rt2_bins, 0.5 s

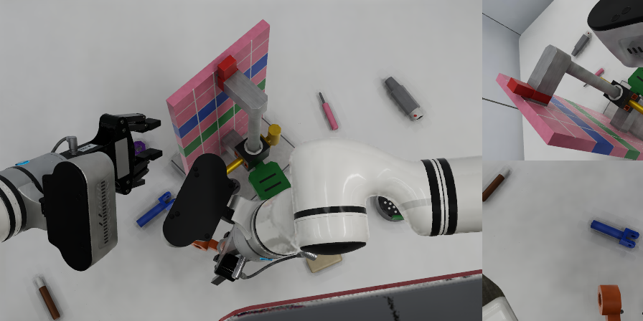R 262 47 83, 14 25 -96, 84 -54 -1, 26. L 376 121 210, 50 -59 -64, -73 12 -67, 30. Camera 100 55 831, 35 -6 -93, -16 -99 0

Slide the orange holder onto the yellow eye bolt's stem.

0 135 133 133 127 129 110 255 112 127 112 122 124 128 128
